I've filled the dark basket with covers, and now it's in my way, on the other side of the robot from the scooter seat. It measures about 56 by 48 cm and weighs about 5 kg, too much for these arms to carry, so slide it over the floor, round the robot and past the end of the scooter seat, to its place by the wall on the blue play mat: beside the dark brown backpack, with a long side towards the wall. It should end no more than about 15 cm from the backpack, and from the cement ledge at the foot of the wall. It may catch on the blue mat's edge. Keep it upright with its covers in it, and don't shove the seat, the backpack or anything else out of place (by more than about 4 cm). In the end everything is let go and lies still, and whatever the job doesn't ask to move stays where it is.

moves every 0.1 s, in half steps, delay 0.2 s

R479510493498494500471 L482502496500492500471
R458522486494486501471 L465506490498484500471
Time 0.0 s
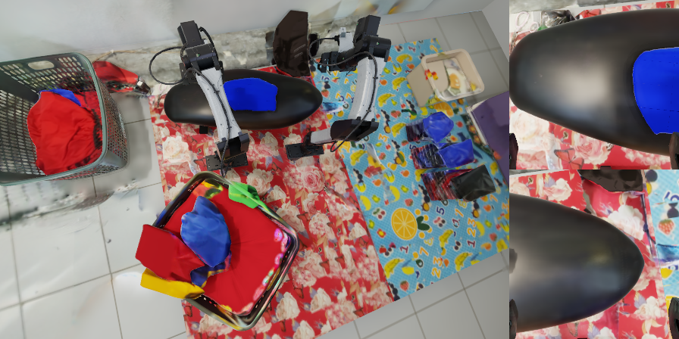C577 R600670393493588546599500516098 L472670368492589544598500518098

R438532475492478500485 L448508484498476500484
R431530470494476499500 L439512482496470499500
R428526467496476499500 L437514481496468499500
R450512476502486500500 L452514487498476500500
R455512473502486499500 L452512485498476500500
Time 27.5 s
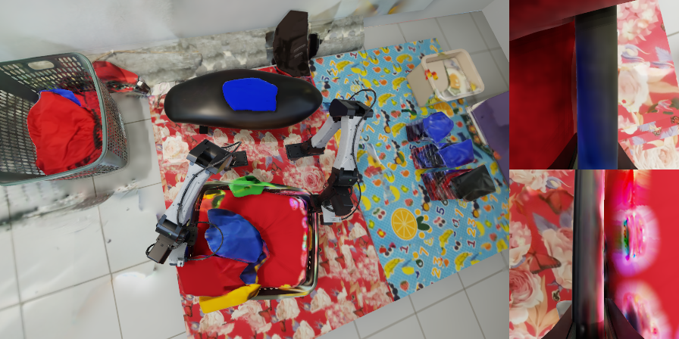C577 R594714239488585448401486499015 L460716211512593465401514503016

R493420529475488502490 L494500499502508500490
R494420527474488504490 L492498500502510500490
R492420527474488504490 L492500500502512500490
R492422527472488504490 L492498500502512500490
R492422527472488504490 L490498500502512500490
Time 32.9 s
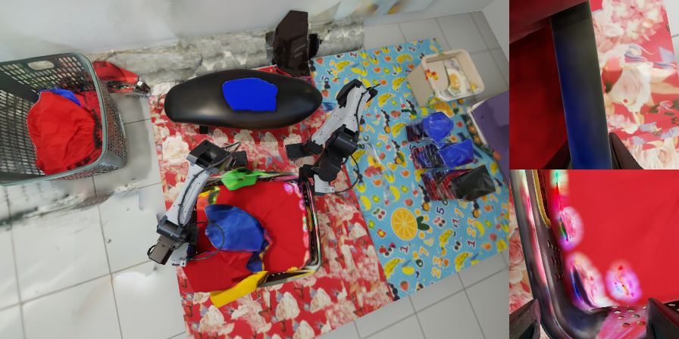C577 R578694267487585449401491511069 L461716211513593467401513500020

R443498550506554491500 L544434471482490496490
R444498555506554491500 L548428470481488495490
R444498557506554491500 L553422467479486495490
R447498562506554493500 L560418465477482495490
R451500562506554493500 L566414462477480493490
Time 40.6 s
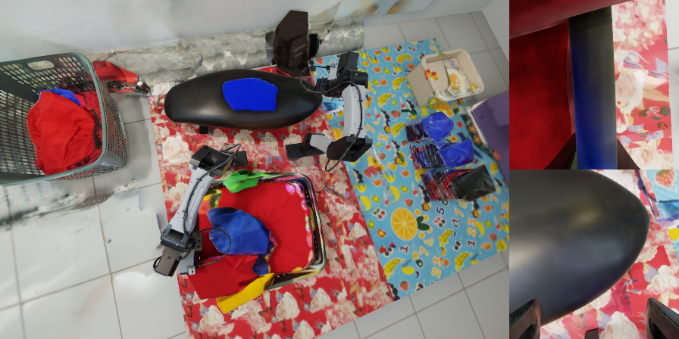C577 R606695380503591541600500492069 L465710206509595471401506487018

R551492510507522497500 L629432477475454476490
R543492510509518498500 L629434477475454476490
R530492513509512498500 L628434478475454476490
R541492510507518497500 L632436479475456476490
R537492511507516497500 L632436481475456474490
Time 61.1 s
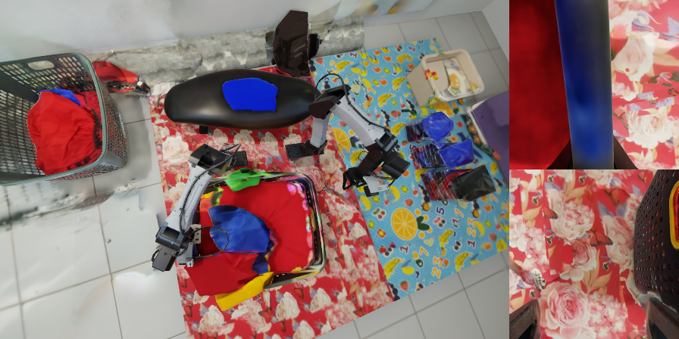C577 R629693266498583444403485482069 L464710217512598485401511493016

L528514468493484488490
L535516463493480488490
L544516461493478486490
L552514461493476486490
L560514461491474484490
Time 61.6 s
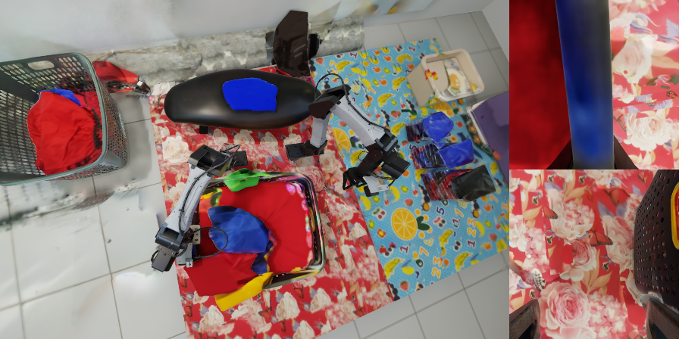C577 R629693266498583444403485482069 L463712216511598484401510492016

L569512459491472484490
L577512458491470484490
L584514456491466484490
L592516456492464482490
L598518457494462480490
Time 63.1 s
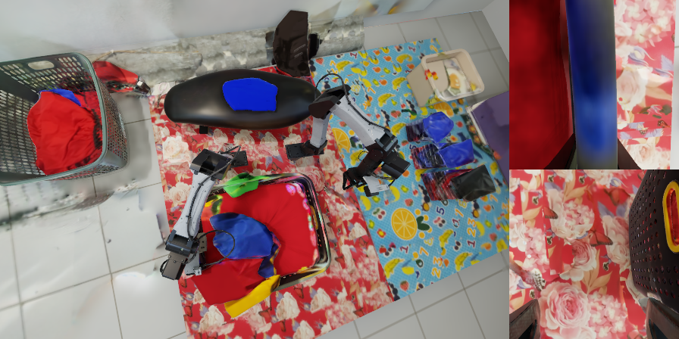C577 R629693266498583444403485482069 L468712206509597476402504482018

L628528472502450474490
L628524472502450476490
L628520472502450476490
L629522475503450476490
L629522475503450476490
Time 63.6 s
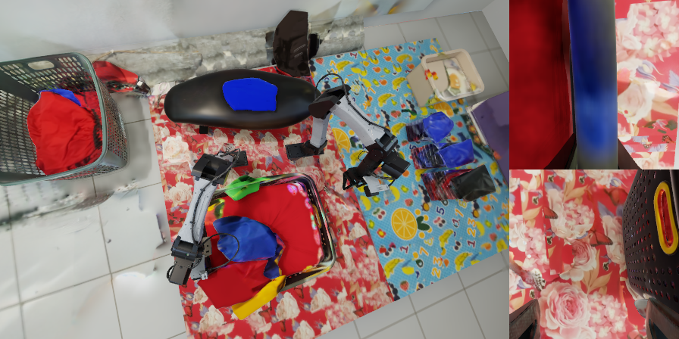C577 R629693266498583444403485482069 L473714201511596475403506477018

L631522477505450477490
L632522481505450477490
L634520482507450477490
L633522486507450479490
L627522494509452479490
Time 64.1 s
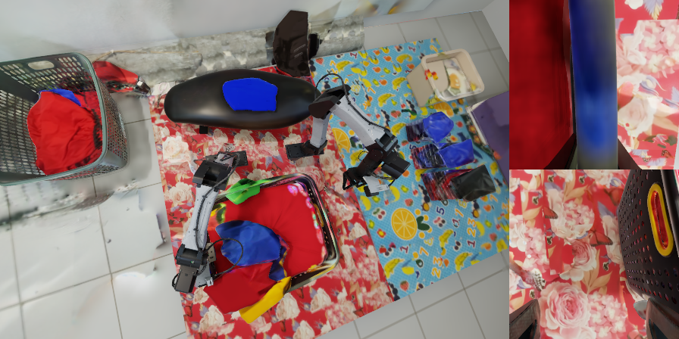C577 R629693266498583444403485482069 L478714195513596474404506471018

L625522500509452479490
L623522502509452478490
L625524502511452478490
L622524504511454480490
L626524505509452479490
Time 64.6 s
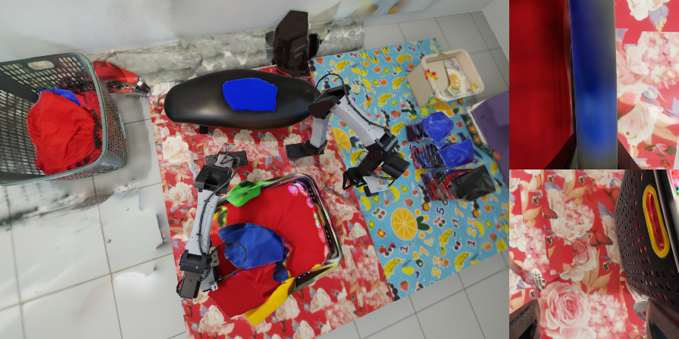C577 R629693266498583444403485482069 L481714191514596474406505468018

L628524507511452480490
L626524507511452480490
L623526510511454478490
L620526515511456478490
L617526517511456478490
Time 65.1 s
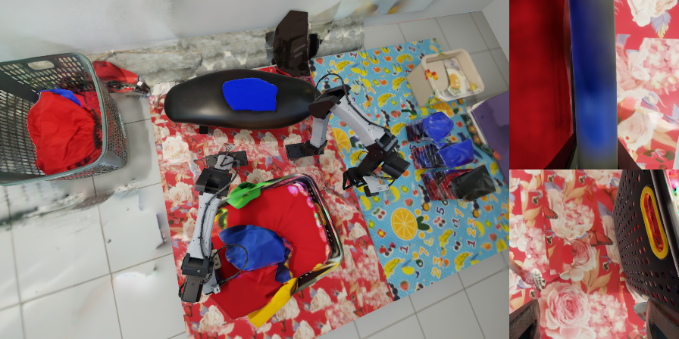C577 R629693266498583444403485482069 L483713189515595474406505465018

L617526517511456480490
L617526517511456480490
L617526517511456480490
L617526517511456478490
L617526517511456478490
L617526517511456478490
L615526517511456480490
L617526517511456480490
L617526517511456480490
L617526517511456478490
L500500500500500500490
hold
L508502500
L513500499499494498490
L513500497499494498490
L515500506501492494490
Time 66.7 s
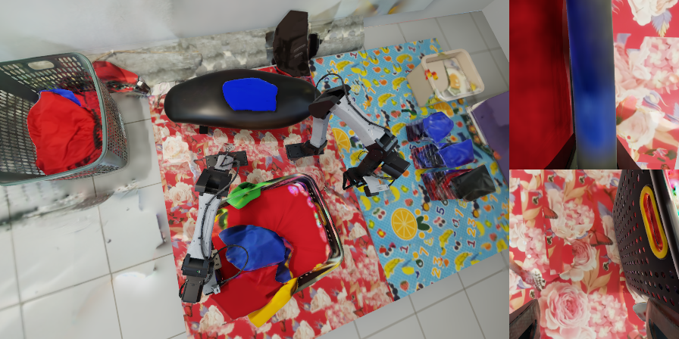C577 R629693266498583444403485482069 L483714189515596475406506467018

L517502514502492492490
L519502523503492488490
L521504532505490487490
L528500537506488485490
L535494543506486485490
L538496550506486485490
L540496557508486483490
L545498564510486484490
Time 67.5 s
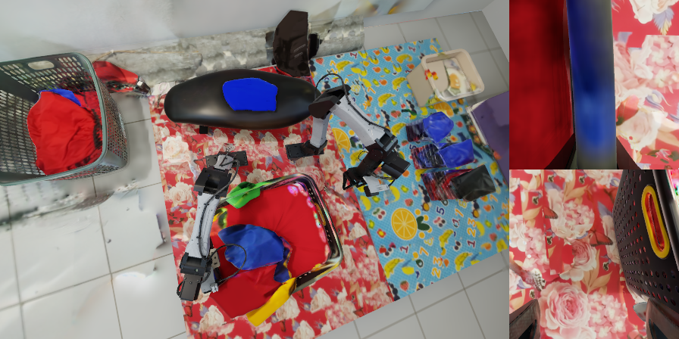C577 R629693266498583444403485482069 L482715190516595474406508468018

L549498565510484484490
L552500569511482486490
L556500568511482486490
L560500569511480486490
L564500568511478486490
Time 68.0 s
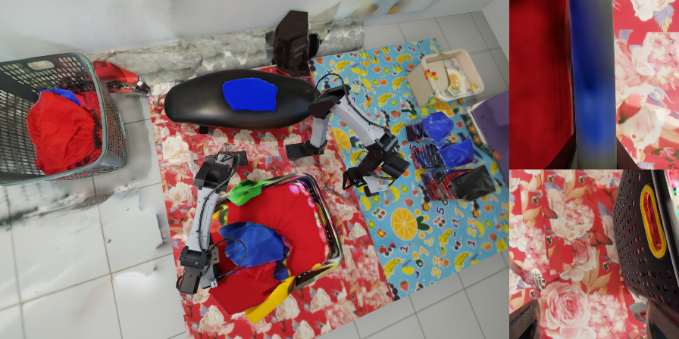C577 R629693266498583444403485482069 L481715193517594472405508469018

L568502569511476486490
L574502569513474487490
L578504570513474487490
L583506568513472487490
L588506570513470487490
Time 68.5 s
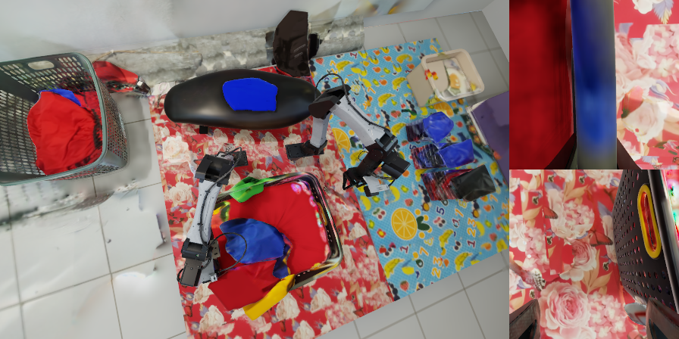C577 R629693266498583444403485482069 L481715197516594471404507472018

L595508569514468485490
L601510571514466485490
L605512572516464485490
L609516570516462485490
L613518569516462483490
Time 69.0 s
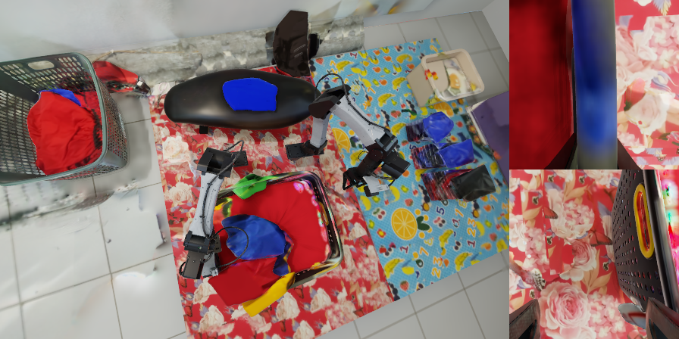C577 R629693266498583444403485482069 L482714202514594470403506475018

L615520572516460483490
L615520572516460483490
L615520572516460483490
L612520573516462483490
L610520575516462483490
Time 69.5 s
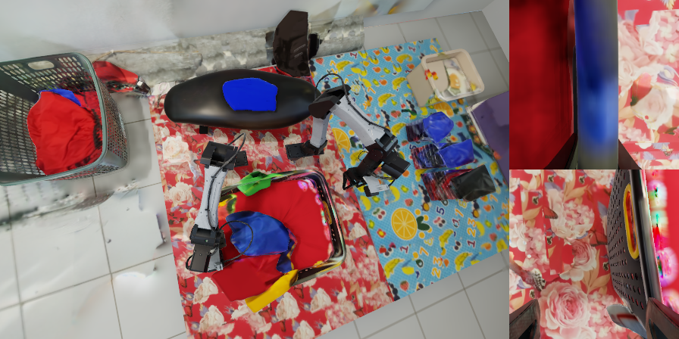C577 R629693266498583444403485482069 L487714207513594470403506476019

L609520577516464483490
L608518576518464484490
L606518576518464484490
L604520575517466481490
L601522577519466482490
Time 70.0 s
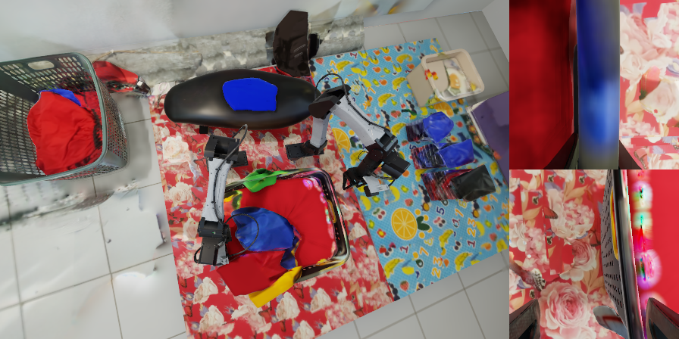C577 R629693266498583444403485482069 L491714211512595470403505477019

L601520577517468481490
L602520573516468483490
L600520573516468483490
L599520570516466483490
L590520562517466481490
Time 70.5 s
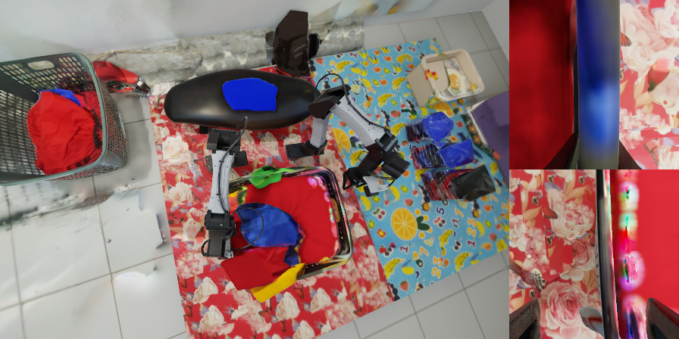C577 R629693266498583444403485482069 L496713217511595470402505481019

L587520559516466483490
L585520559514466483490
L586520561514466483490
L585520559514466483490
L582520552514466483490
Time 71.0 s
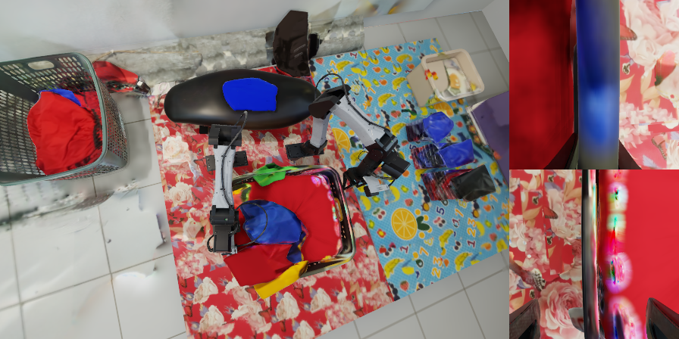C577 R629693266498583444403485482069 L499713220511595470402505483019

L581520550514464483490
L577520547514464483490
L575520546514464483490
L574520544514464483490
L574520544514464483490
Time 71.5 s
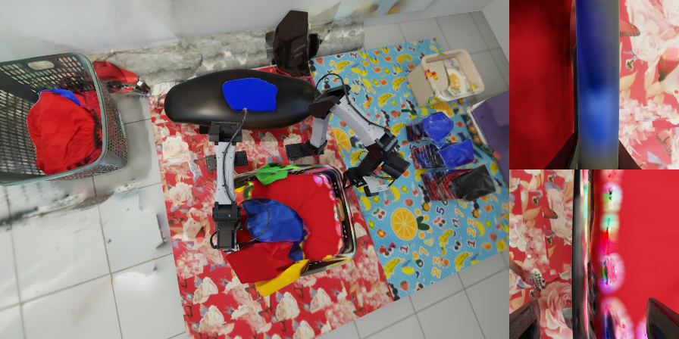C577 R629693266498583444403485482069 L501713222510595470401506484019

L574520544514464483490
L574520544514464483490
L574520544514464483490
L574520544514464483490
L572520543514464483490
L572520543514464483490
L572520543514464483490
L572520541514464483490
L572520543514464483490
L500500500500500500490
hold
L506500501
L506500499
L506500499
L508500500498494500490
R498522518500502500500 L508500500498494500524
